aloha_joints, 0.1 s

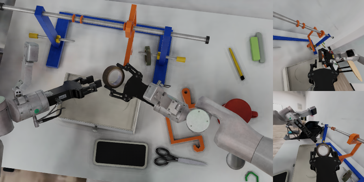R joints 50 35 -90 -96 44 -15 -2, 406 108 163, 38 92 -7, 92 -37 16, 61. L joints 15 30 -19 -123 -81 67 -6, 376 167 191, 55 -75 -38, -37 -62 69, 39. Camera 129 14 1100, 25 3 -97, 13 -99 0
[0.259, 0.531, -0.333, -2.152, -1.414, 1.167, -0.110, 0.56, 0.872, 0.618, -1.567, -1.678, 0.767, -0.266, -0.026, 0.88]

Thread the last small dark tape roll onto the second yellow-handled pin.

[0.264, 0.529, -0.333, -2.156, -1.408, 1.161, -0.109, 0.56, 0.872, 0.618, -1.567, -1.678, 0.767, -0.266, -0.026, 0.28]
